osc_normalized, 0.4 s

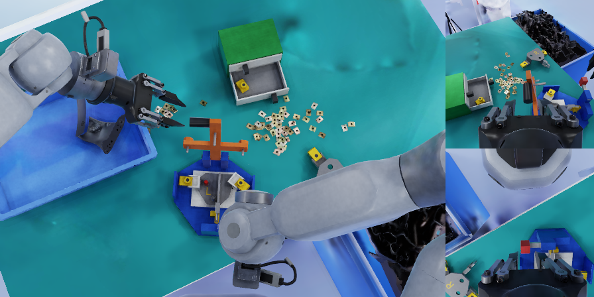R 285 -50 135, 17 -1 -99, 9 100 0, 29. L 489 78 236, -6 -70 -71, -100 7 1, 40. Camera 115 3 1254, 29 0 -96, -2 -100 0

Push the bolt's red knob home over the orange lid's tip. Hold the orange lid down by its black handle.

[0.034, -0.017, -0.148, 0.001, -0.001, 0.026, 0.33, -0.029, -0.099, -0.108, -0.014, -0.010, -0.012, 0.11]
